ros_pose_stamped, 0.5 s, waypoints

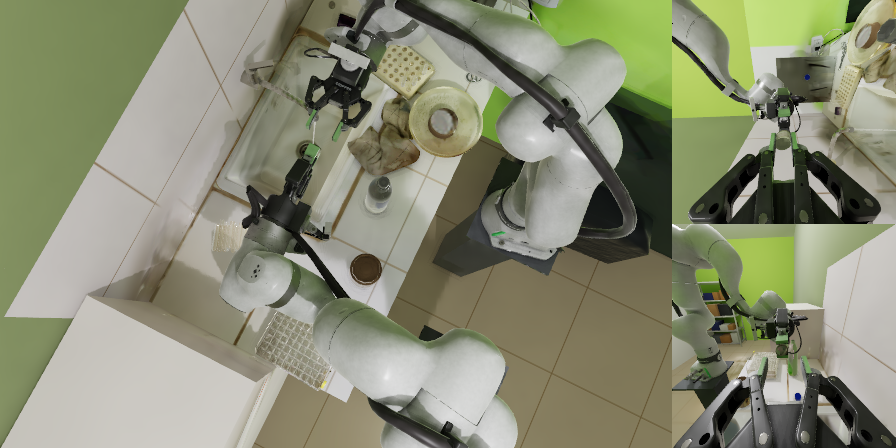R 485 -133 376, -1 100 -3, 100 1 1, 57. L 481 -79 379, 0 -100 0, 0 0 -100, 27. Camera 283 209 1526, 8 -15 -99, -90 -45 0
right_pose: {position: {x: 0.4849, y: -0.1335, z: 0.3757}, orientation: {x: -0.501, y: -0.511, z: -0.492, w: 0.495}}
right_gripper: {position: 0.0567}
left_pose: {position: {x: 0.4806, y: -0.0791, z: 0.3786}, orientation: {x: 0.001, y: -0.706, z: 0.708, w: 0.001}}
left_gripper: {position: 0.0271}

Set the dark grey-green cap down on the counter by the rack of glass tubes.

right_pose: {position: {x: 0.4818, y: -0.1308, z: 0.3798}, orientation: {x: -0.503, y: -0.498, z: -0.500, w: 0.499}}
right_gripper: {position: 0.0569}
left_pose: {position: {x: 0.4801, y: -0.0784, z: 0.3789}, orientation: {x: 0.001, y: -0.707, z: 0.708, w: 0.000}}
left_gripper: {position: 0.0000}
